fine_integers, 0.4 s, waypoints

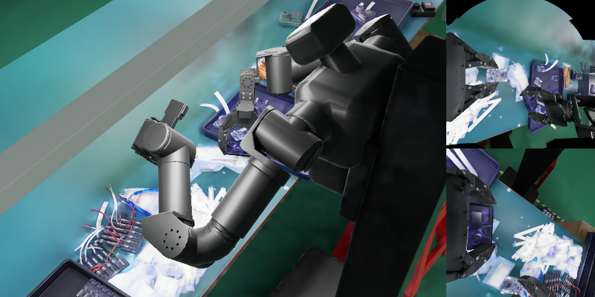R 272 24 59, -24 34 -91, 83 56 0, 104. L 373 168 101, 9 -55 -83, -99 -17 1, 40. Camera -427 951 1253, 45 -55 -70, -77 -64 0
27220,2434,5898,-12827,-24282,-2775,10369,37279,16751,10067,20600,-17342,6153,4005

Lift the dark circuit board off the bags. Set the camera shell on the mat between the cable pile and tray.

21598,4866,4321,-13135,-24658,-2547,8606,38481,11965,10076,19777,-18042,5997,2760
